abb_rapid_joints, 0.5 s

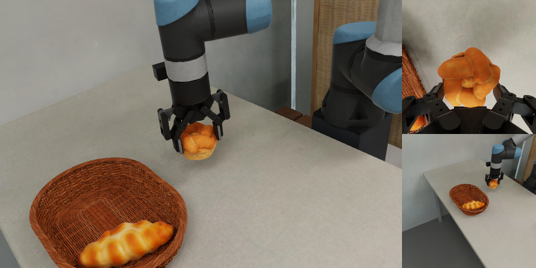R joints -208 -90 127 -127 -90 77, 425 -76 104, -1 0 -100, -96 27 1, 76. Camera 794 488 571, -46 -69 -56, -78 62 -12
MoveAbsJ [-208.2,-89.9,127.2,-126.8,-90.0,77.2], vmax, fine, tool0;
g_MoveTo 75.6;

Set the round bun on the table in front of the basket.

MoveAbsJ [-209.1,-84.5,135.3,-140.5,-90.1,76.3], vmax, fine, tool0;
g_MoveTo 61.6;
